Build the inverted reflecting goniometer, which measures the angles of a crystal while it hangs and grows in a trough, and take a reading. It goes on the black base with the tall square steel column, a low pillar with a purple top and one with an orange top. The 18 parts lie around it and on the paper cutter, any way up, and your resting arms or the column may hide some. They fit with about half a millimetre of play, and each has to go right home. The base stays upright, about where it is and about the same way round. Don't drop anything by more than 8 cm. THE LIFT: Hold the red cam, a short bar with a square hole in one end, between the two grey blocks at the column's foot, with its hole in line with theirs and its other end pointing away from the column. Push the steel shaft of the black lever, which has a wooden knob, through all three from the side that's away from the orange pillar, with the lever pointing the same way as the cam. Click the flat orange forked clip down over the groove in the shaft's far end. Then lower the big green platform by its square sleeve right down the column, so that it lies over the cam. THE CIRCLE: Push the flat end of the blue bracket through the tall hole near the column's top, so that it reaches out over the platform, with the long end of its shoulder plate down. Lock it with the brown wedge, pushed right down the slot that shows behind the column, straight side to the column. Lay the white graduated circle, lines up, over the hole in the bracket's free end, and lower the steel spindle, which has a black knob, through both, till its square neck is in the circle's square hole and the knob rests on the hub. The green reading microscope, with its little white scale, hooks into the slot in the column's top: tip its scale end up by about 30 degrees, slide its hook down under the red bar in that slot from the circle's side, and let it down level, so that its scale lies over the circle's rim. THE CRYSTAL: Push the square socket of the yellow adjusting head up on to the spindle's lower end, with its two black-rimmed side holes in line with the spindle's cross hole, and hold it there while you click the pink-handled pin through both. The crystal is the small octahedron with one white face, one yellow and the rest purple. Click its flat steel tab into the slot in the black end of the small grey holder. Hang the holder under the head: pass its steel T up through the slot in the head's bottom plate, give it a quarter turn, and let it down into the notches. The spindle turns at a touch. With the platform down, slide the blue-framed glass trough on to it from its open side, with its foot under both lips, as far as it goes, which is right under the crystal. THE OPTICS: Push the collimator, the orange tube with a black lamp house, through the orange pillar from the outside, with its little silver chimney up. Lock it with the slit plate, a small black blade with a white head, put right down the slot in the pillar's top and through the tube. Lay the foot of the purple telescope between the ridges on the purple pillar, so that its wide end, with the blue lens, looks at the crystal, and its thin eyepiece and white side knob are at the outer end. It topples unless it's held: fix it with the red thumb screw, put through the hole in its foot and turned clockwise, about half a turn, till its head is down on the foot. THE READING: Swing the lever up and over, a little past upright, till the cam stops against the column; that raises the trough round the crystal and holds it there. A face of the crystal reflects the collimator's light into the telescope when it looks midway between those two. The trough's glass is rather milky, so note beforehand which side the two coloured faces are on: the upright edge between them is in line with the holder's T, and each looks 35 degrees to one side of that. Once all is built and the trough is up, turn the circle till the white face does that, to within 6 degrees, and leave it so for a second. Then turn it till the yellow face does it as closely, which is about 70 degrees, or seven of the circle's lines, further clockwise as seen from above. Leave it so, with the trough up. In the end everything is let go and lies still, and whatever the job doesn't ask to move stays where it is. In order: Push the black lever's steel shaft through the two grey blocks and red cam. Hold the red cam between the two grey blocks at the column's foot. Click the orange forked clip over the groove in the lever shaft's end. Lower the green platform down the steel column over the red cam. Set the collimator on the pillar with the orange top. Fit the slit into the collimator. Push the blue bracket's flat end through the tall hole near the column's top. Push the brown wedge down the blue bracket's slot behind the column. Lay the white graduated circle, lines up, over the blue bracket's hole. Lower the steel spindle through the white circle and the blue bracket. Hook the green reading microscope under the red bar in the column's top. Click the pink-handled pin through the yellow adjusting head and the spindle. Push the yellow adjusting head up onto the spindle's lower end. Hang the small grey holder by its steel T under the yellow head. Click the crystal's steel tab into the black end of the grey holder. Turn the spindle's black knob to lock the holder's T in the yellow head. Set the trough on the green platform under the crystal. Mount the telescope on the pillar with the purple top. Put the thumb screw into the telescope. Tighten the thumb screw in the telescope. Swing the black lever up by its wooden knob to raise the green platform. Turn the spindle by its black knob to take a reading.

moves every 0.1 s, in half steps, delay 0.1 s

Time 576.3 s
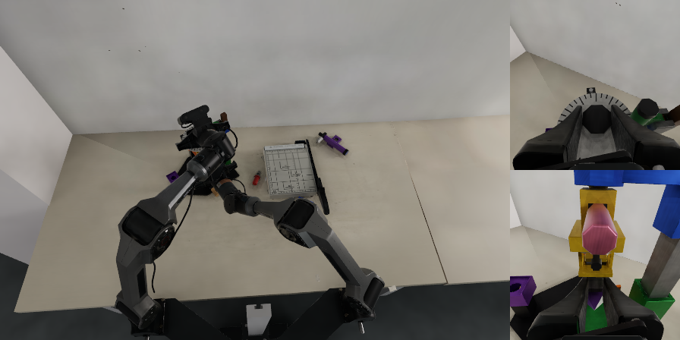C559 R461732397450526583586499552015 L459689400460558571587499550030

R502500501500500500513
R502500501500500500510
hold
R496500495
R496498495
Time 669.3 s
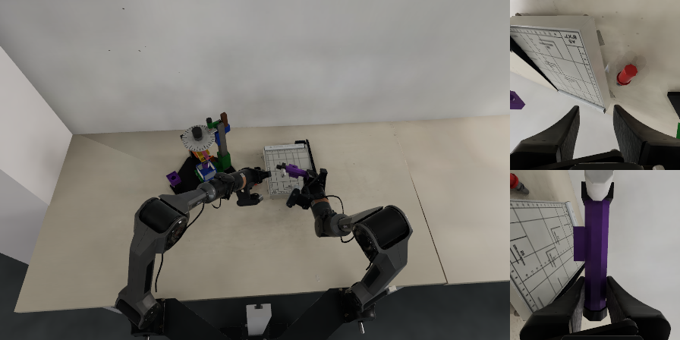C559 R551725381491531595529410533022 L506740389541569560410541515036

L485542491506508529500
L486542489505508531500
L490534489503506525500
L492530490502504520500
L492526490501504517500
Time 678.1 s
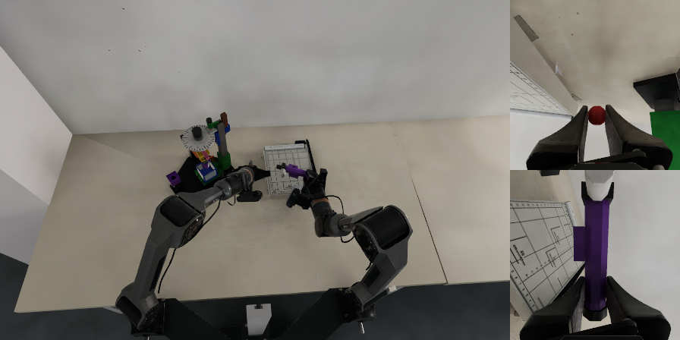C559 R551725381491531595529410533022 L499747399510575566401514500017

L480480530493458470490
L478484529493458470490
L479484527493458470490
L480484525491460469490
L487474525494462468490
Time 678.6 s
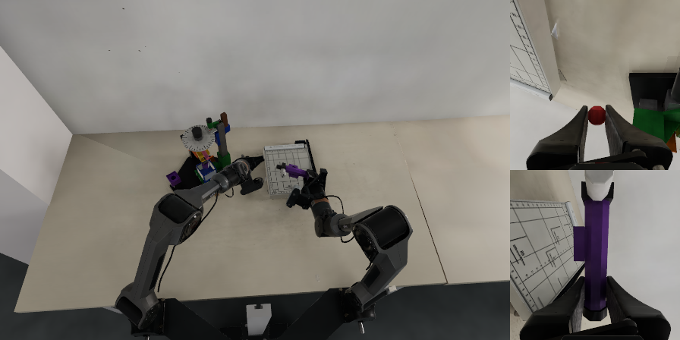C559 R551725381491531595529410533022 L494744404505576564409530471017

L494464525496462465490
L504444524502466462490
L512428523506468459490
L520410521511474460490
L525392520514478457490
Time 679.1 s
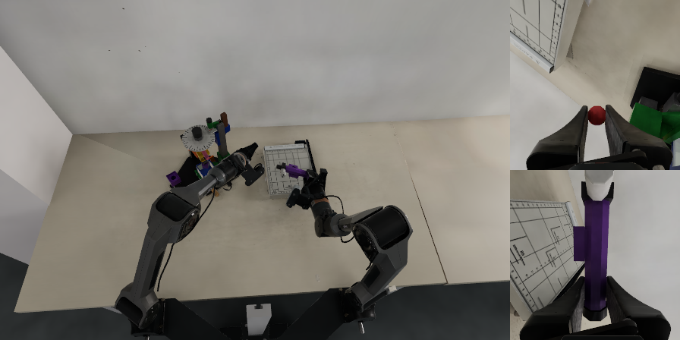C559 R551725381491531595529410533022 L493738408506576565430549449017

L525402517515484464490
L526400516515488464490
L528396512516488463490
L526402511516490465490
L524394507517490464490
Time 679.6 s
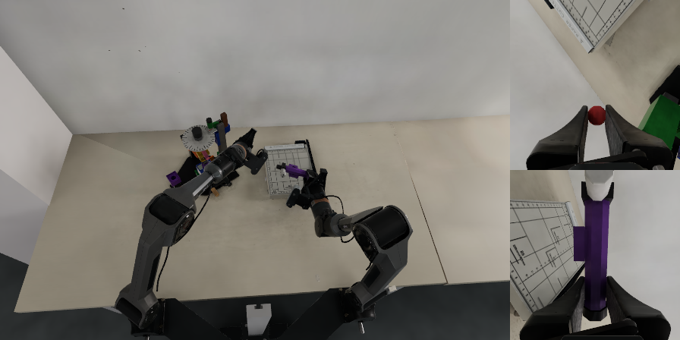C559 R551725381491531595529410533022 L496723411513569571448566446017

L523388505516490463490
L522390502516492465490
L518386497515492467490
L515382490515492464490
L514378488515492464490
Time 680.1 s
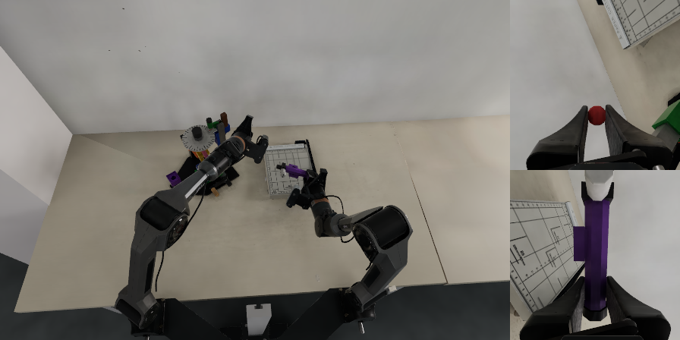C559 R551725381491531595529410533022 L497707411519561577466578447017

L510378480513494463490
L506382475512494465490
L503384472512494465490
L505416480508496475490
L503420476507496474490
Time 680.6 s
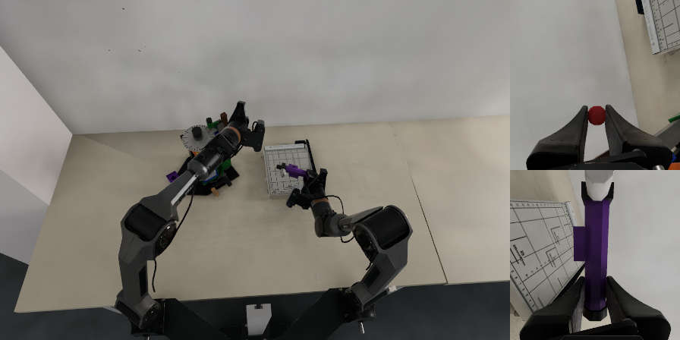C559 R551725381491531595529410533022 L496687408524551583484586451017

L499416471507496474490
L494402464507494469490
L499422471506496475490
L496424467506496475490
L492422463505496473490
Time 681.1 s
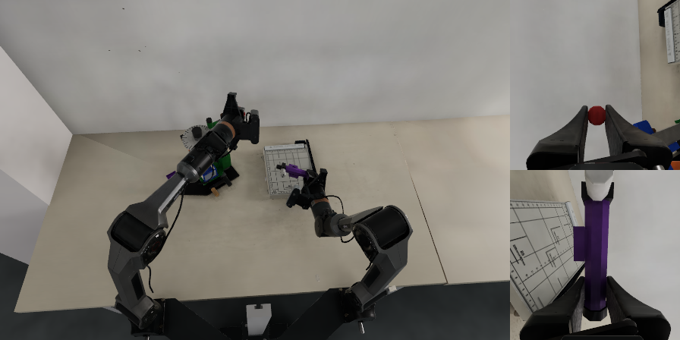C559 R551725381491531595529410533022 L494675405526545585498589454017

L488410458505496468490
L495426466506498475490
L491426464506498475490
L486426461504496474490
L481416454504496470490
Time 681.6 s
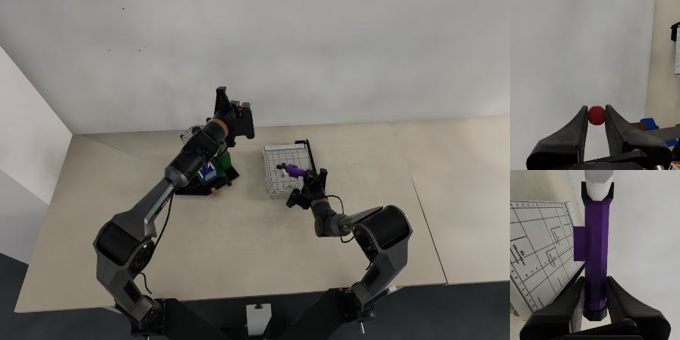C559 R551725381491531595529410533022 L491662399529539587513589456017

L490430463506498475490
L478434463503494472490
L467436461499492467490
L465444465498492468490
L451464477494484468490
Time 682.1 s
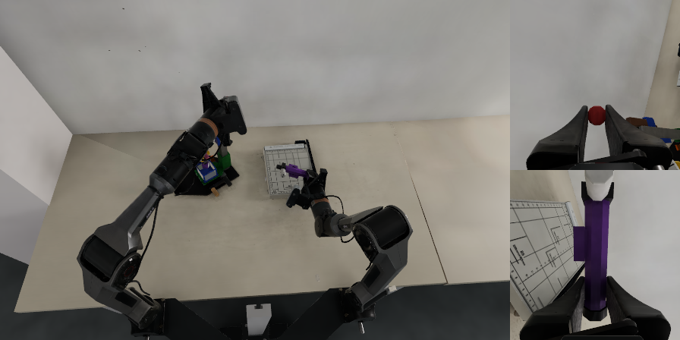C559 R551725381491531595529410533022 L486651392530534589530585458017

L432488492489476468490
L426516506483472471490
L427530516481472477490
L439528516485478482490
L442530514487478483490
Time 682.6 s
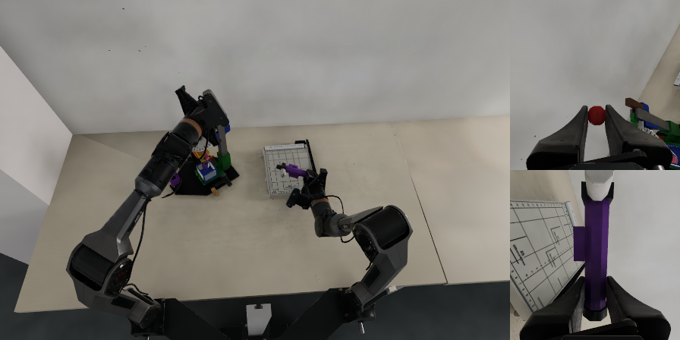C559 R551725381491531595529410533022 L474654393520539590549575456017

L441538516485476482490
L447536514486478484490
L445538513486476484490
L448538513486478484490
L452538510486478484490
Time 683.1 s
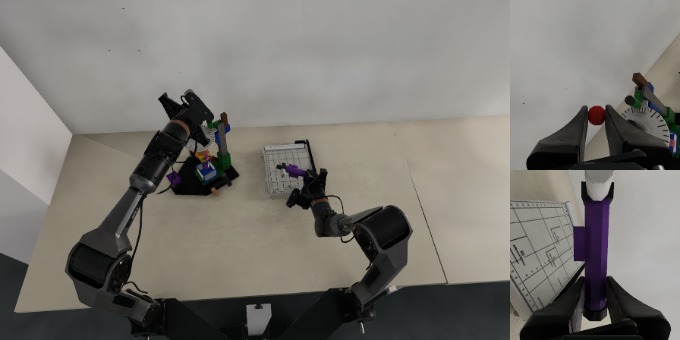C559 R551725381491531595529410533022 L461663395509547588563565458017

L467524508491484488490
L475520506493488489490
L479518504495488490490
L481516505495490490490
L484516504496490491490
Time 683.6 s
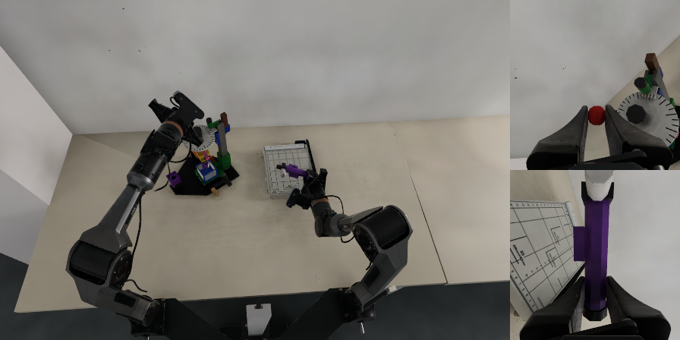C559 R551725381491531595529410533022 L454669397502553585571559462017

L486512503498492492490
L489510503498492492490
L488508504498494492490
L488506504497494493490
L489506503499494495490
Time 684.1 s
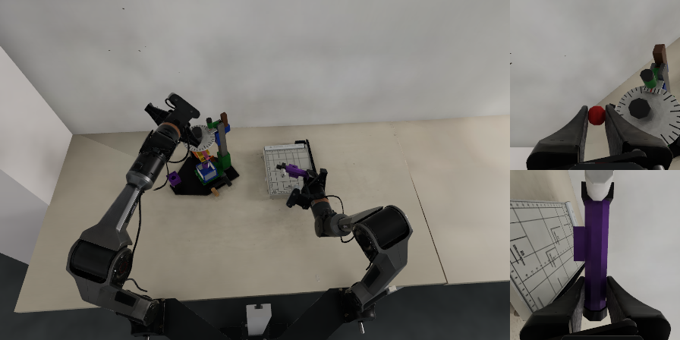C559 R551725381491531595529410533022 L450672397499556583576555465017

L496504502499496495490
hold
L501496503
L503496502
L503494502
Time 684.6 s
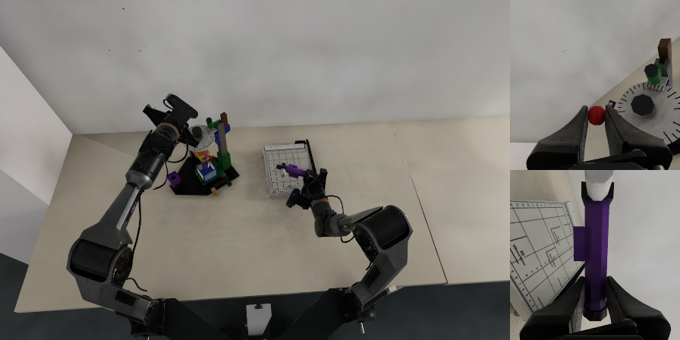C559 R551725381491531595529410533022 L449673397498557582577553465017

L503494502
L503494502
L503494502
L503494502
L503494502
L503494502
L503494502
L503494502
L480516502496488491490
L458536503492476483490
L463534503492480486490
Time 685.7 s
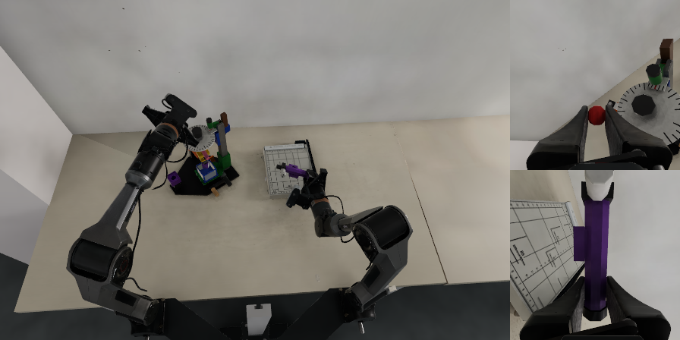C559 R551725381491531595529410533022 L448674397497558582580550468017

L458548500489476484490
L453556497485472482490
L443564493483464478490
L438568490483460478490
L438568486484460476490
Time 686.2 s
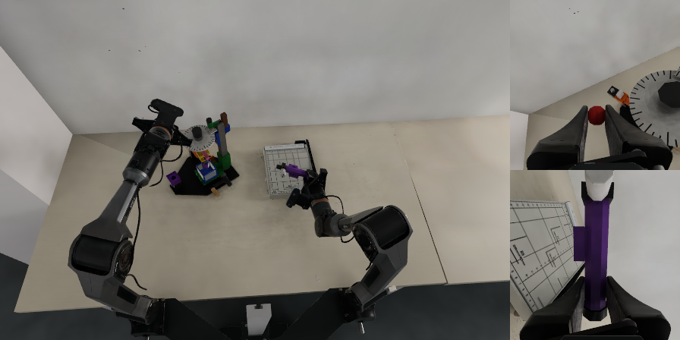C559 R551725381491531595529410533022 L437685397488566574592535484017

L439566484486460477490
L439564481486460480490
L440562480486458480490
L444562477488458481490
L448560478490458482490
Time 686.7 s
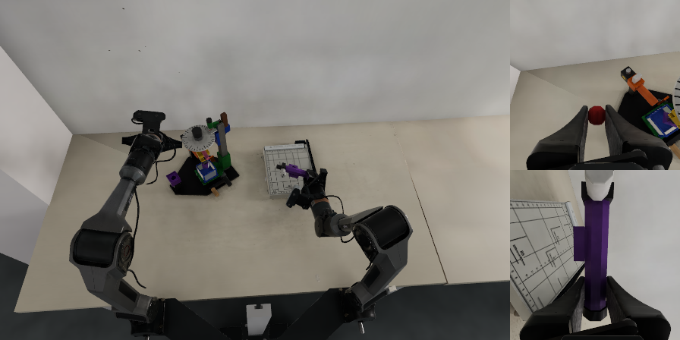C559 R551725381491531595529410533022 L426696394480574564598520508017

L460560478491458480490
L468558480494460480490
L486558484497460477490
L498556487500460477490
L521544501500468481490
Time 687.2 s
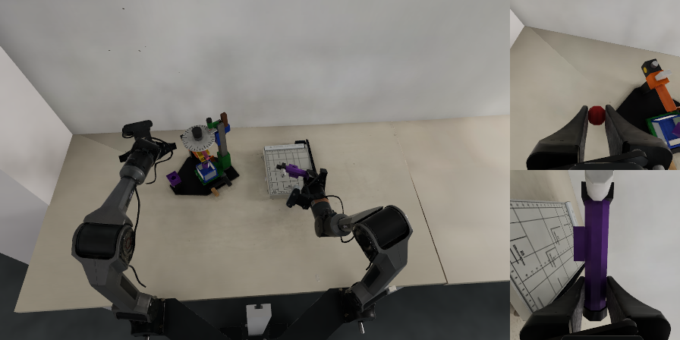C559 R551725381491531595529410533022 L420709391474580553592503540017

L541534513501476487490
R468496499502492504490 L537518513501488494490
R438490498503482507490 L521504508
R418484497505476508490 L505496503
R410486494504474509490 L502494501
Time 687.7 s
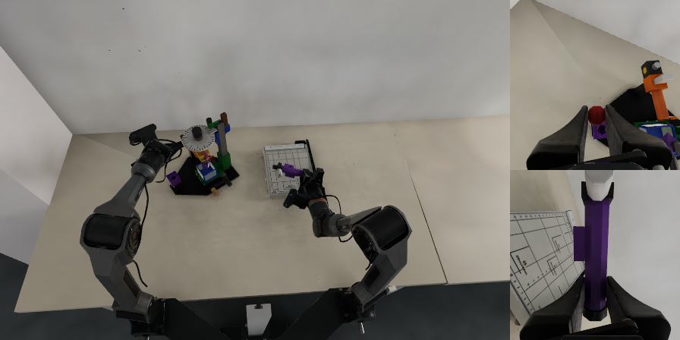C559 R544723381484529594529410532022 L424713392474582551587496550017

R406490490502474508490 L500496500
R408492486500474507490
R408494482500474507490
R410496478499474506490
R410498475499476506490
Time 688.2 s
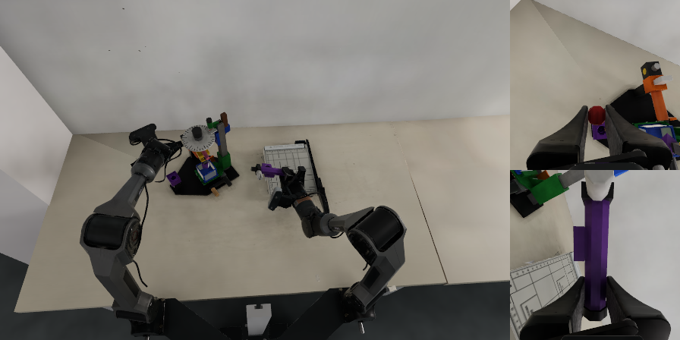C559 R527718380468524592529410533022 L424713392474582551587496550017

R411498474499476506490
R411496469499474506490
R412496468499474506490
R415496462499474506490
R414496460499474506490
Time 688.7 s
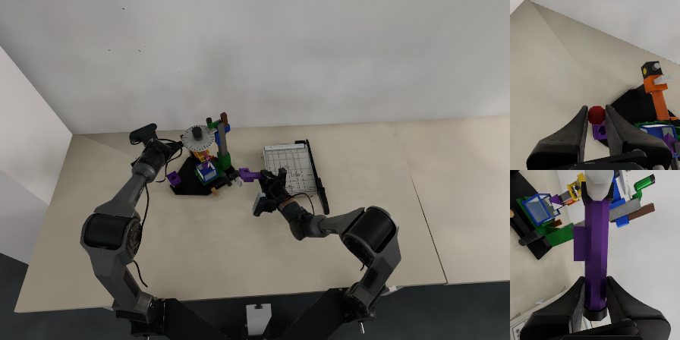C559 R508715374450519584527411536022 L424713392473582551587498549017

R416496458497476505490
R418496455498476503490
R420496451498476503490
R422496451500474504490
R423496449499474506490
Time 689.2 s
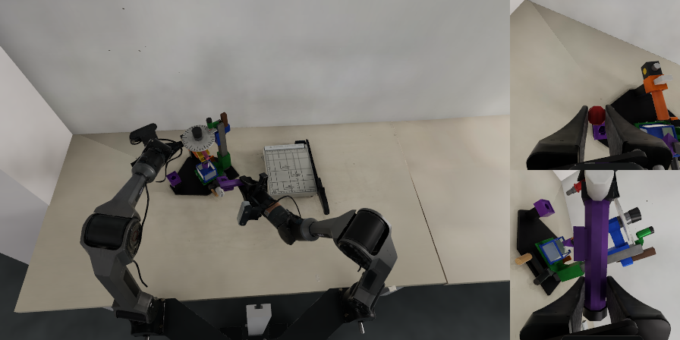C559 R491711366436515575525412539022 L424713392473581551587498549017

R424494444497474505490
R425492443497476505490
R422494448501476503490
R419498453503478502490
R420500458504478500490
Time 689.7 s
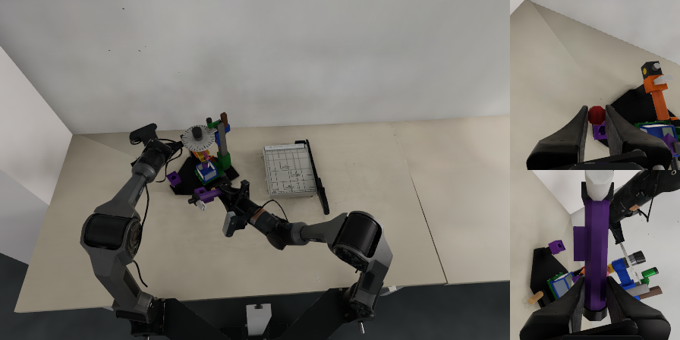C559 R475707356423510564523412541022 L424713392473581551587498549017

R419510483509486496490
R418518508513490494490
R421524522517494492490
R434534539516500489490
R444540553517504487490
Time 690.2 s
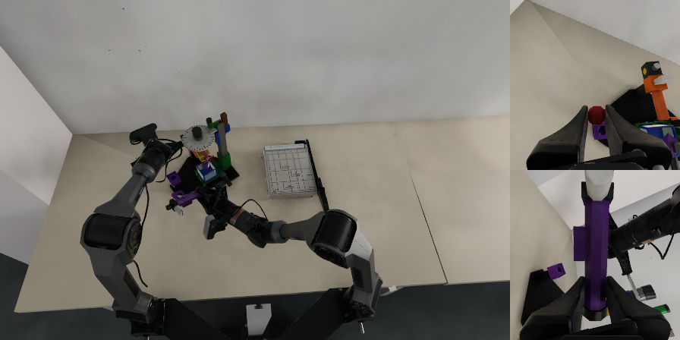C559 R459708358419505559519408534022 L424713392473581551587498549017

R452542560518508485490
R461548568518510485490
R465552573518512485490
R469554575517512487490
R474558573518512485490
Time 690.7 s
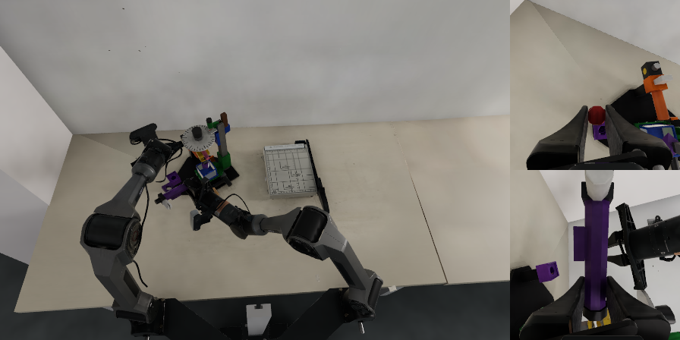C559 R450715368422503562513403521022 L424713392473581551587498549017

R478558571517512487490
R484554565516512486490
R491540546511508490490
R496536537508508491490
R496532533507506492490
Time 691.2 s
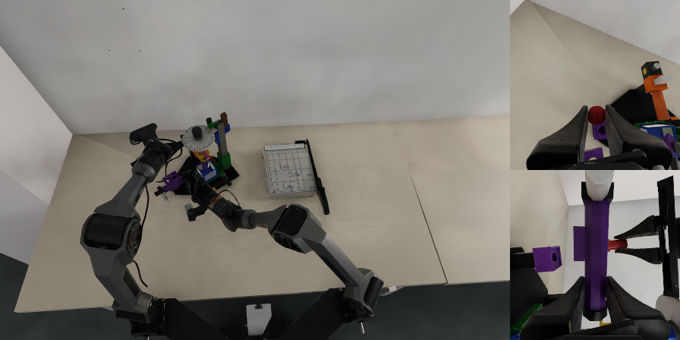C559 R445725380426501567506401508022 L424713392473581551587498549017

R496530533506506494490
R500530531504506493490
R501526526503506495490
R501524522503504495490
R502522520502504497490
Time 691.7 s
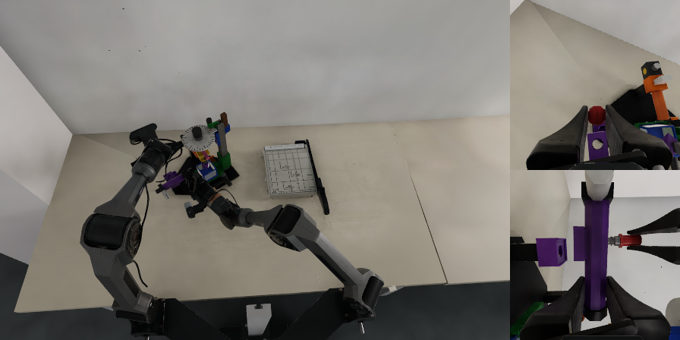C559 R444729385428499569504400503022 L424713392473581551587498549017

R502520520502504497490
R502520520502504497490
R501516517
R502512513
R504510509
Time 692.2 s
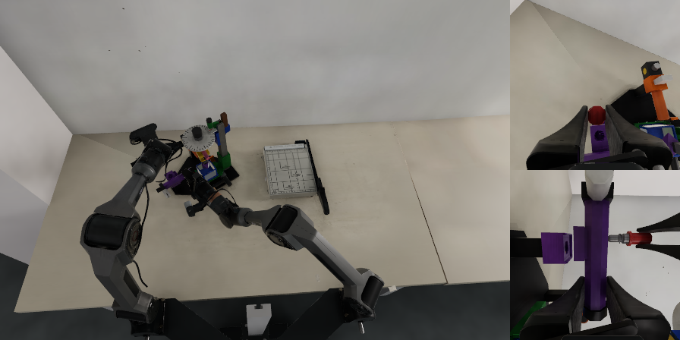C559 R444731387429499570502400500022 L424713392473581551587498549017

R503508507
R503508507
R503510507
R503510507
R503510507
R503508507
R503508507
R504508505
R504508505
R504506505
R504508505
R503510507498502496490
R505510508
R505512508
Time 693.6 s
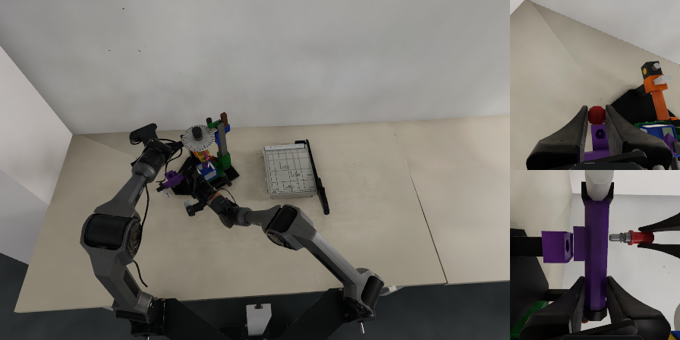C559 R444731388429499570502400500022 L424713392473581551587498549017

R505510508
R505508508
R503508507
R502504504
R502504501
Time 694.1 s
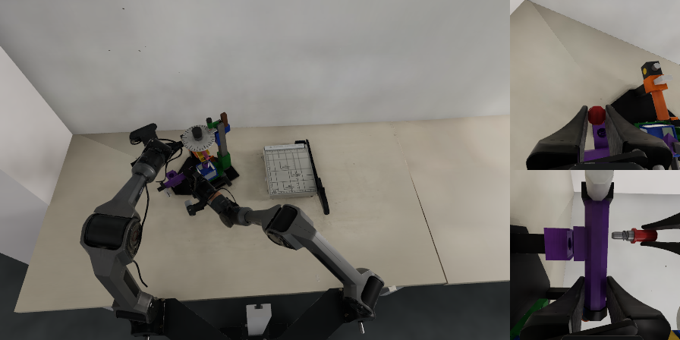C559 R445732388429500571501400501022 L424713392473581551587498549017

R500502500
R498500499
R500502500
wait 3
R502504501
R501506503
R501508503
R501512503
R501512503
R502508501
R502504501
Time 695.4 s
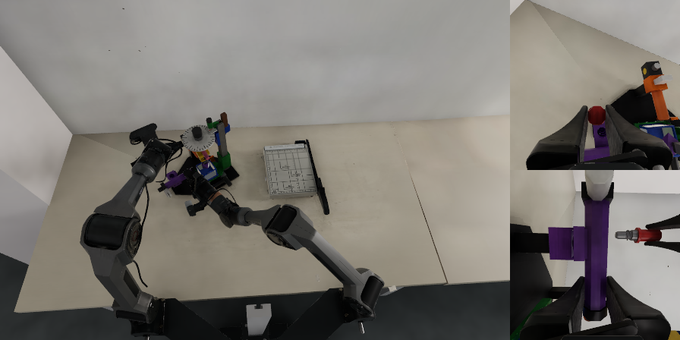C559 R445734388430501571500400501022 L424713392473581551587498549017

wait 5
R502502504
R502502504
hold
hold
hold
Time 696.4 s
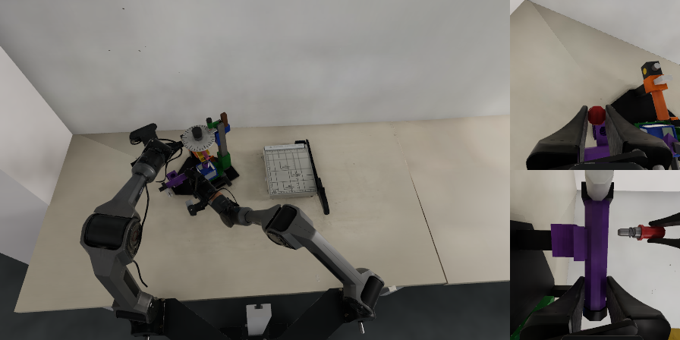C559 R445734389430501571501400502022 L424713392473581551587498549017

hold
R498502499
R497504498
R498508499
R498510499
R498510499
R498508499
R498508499
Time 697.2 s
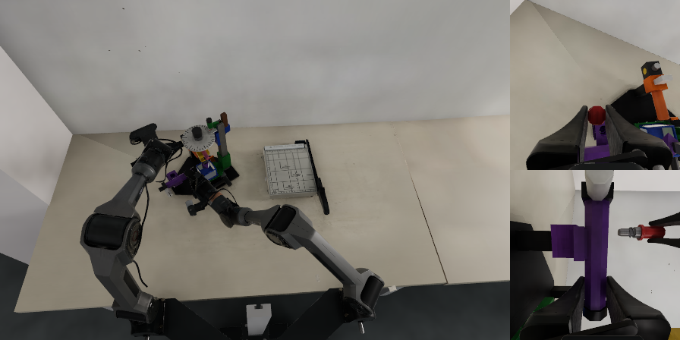C559 R445734389430500571502400501022 L424713392473581551587498549018

R498508499
R499508497
R501508498
R499508497
R501508498
R501508498
R501508498
R499508497
R499508497
R501508498
R499508497
R499508495
R499508495
R497510493
R497510493
R498508496
R499510497
R499510497
R499510497
R501512498
R503510499
R503512499
R501512498
R501512498
R501510498
R501512498
R499512497
R499512497
R499510497
R499510497
R499512497
R501512498
R501510498
R501512498
R499512497
R497512493
R495512492
R495512492
R495512492
R494512491
R494512491
R494512491
R494512491
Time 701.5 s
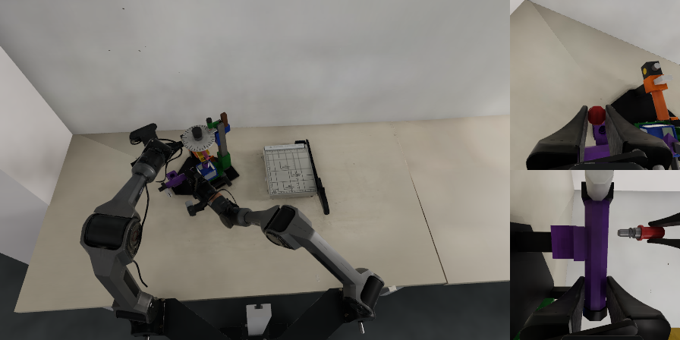C559 R445735389430499571503400501022 L424713392473581551587498549018

R497512493
R498514496
R499514497
R501514498
R503512499
R503512499
R503512499
R503512499
R503512499
R501512498
R501512498
R499512497
R499512497
R499512497
R501512498
R501512498
R501510498
R499512497
R499512497
R501510498496496495490
R501512498497494493490
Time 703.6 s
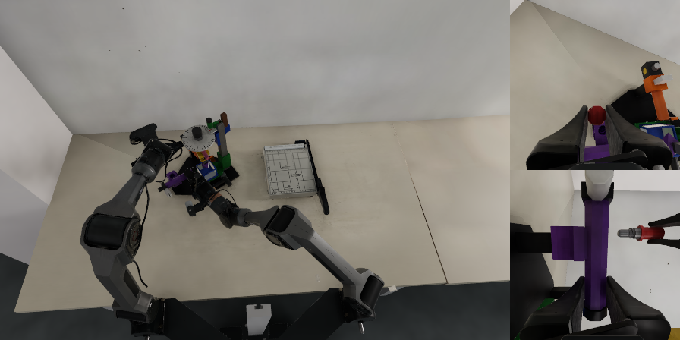C559 R445735389430499572503400501022 L424713392473581551587498549018

R499512497496492495490
R499512497496492495490
R499512497494494494490
R499512497494494494490
R501512498494496494490
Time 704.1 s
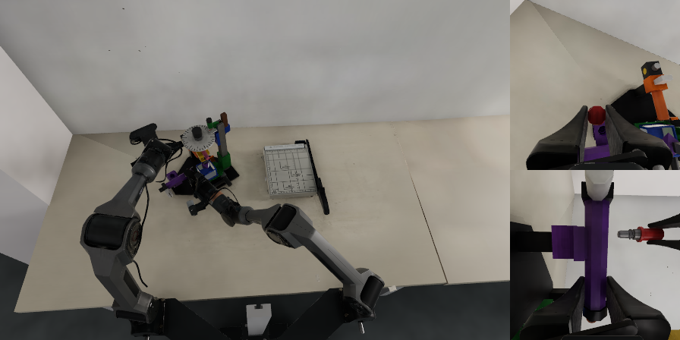C559 R445735390427499569502400500022 L424713392473581551587498549018

R499512497496498495490
R500514496496500495490
R502512497496502495490
R502512497496502495490
R504514498496504495490
R502512497496504495490
R502512497496504495490
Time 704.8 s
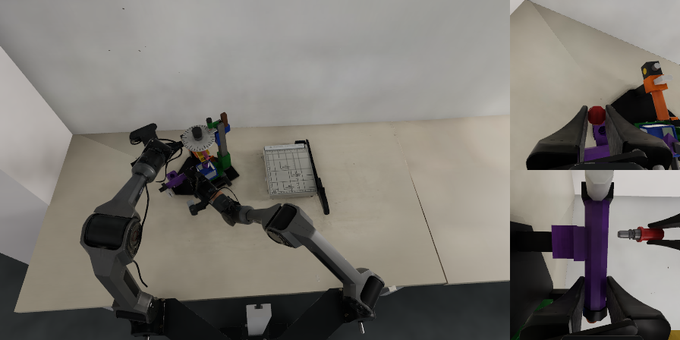C559 R445735389428499569502400500022 L424713392473581551587498549018

R503512499496502495490
R503512499496502495490
R503512499496500495490
R501512498496500495490
R503512499496500495490
R503512499496502495490
R503512499496502495490
R503512499496502495490
R503512499496500495490
R501512498496500495490
R503512499496500495490
R504516498498502496490
R502518497498502499490
R502520497
R501524494499504497490
R500524496
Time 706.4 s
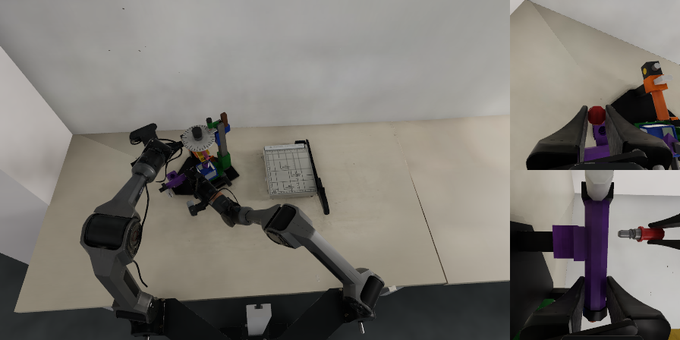C559 R445735389428498570503400500022 L424713392473581551587498549018

R500524496
R499520497
R499520497
R499518497
R499514497
R499510497
R499508497
R499508497
R499508497
R499508497
R499508497
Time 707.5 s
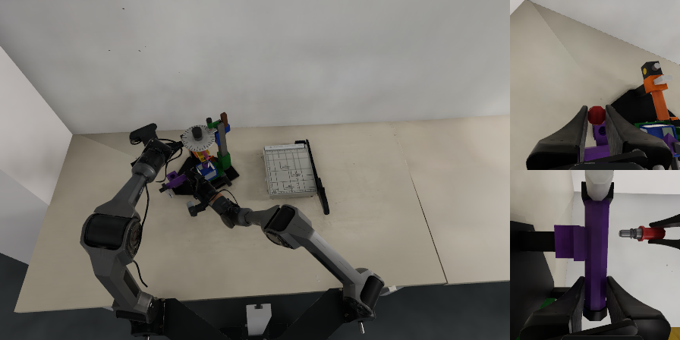C559 R445735389429498570503400499022 L424713392473581551587498549018

R501508498
R499508497
R499508497
R501508498
R501508498
R501508498
R501508498
R499508497
R499508497
R501508498 L501516498500490500490
R501508498 L502534497501480498490
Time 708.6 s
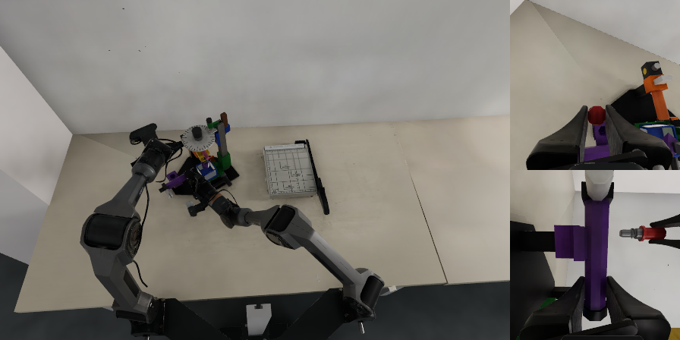C559 R445735389429499571502400500022 L424713392473581551587498550018

R501508498 L506544490501466498490
R501508498 L514546485498464499490
R501508498 L517536487498474499490
R501508498 L516524486498474499490
R501508498 L512514488500474500490
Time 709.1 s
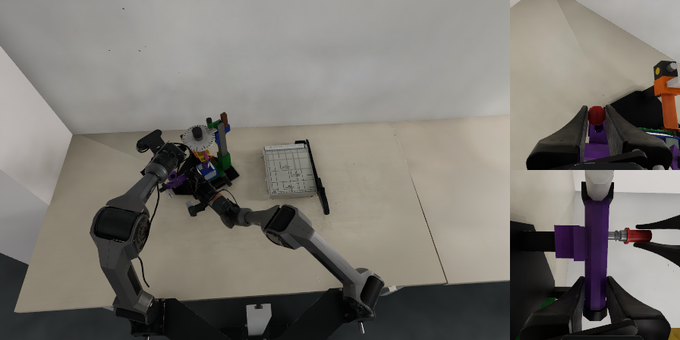C559 R445735389429499571502400500022 L427720391464581545576497565018

R501506498 L510512487500474500490
R501506498 L507510488500478500490
R500506500 L506510490500480500490
R498506499 L508508491499478502490
R500506500 L508510491499478502490
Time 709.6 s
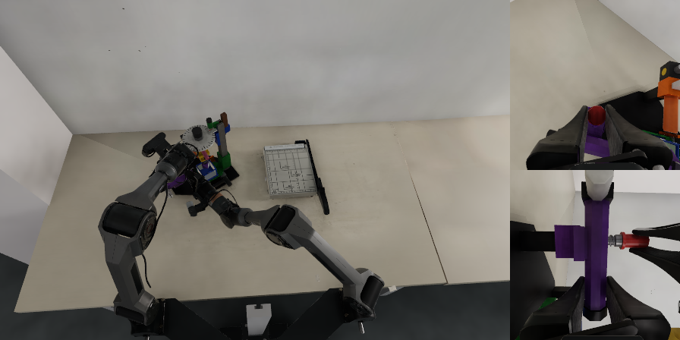C559 R445735389429499571502400500022 L430722389458581540565497576018

R500506500 L506508490499480502490
R500506500 L502506492499488502490
R500506500 L499502495499494502490
R500506500 L495500497
R500506500 L495500497
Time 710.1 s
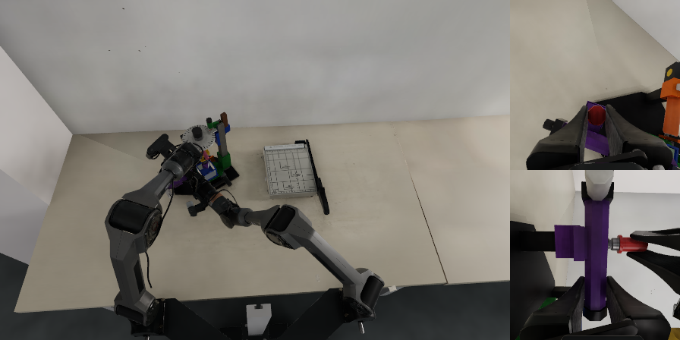C559 R445735389429499571502400500022 L431723389455581536559497580018

R500506500 L495500497
R500506500 L495500497
R500504500 L495500497
R500504500 L495500497
R500504500 L497500498
R500504500
R500504500
R500504500
R500504500
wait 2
L497510501
L496516502
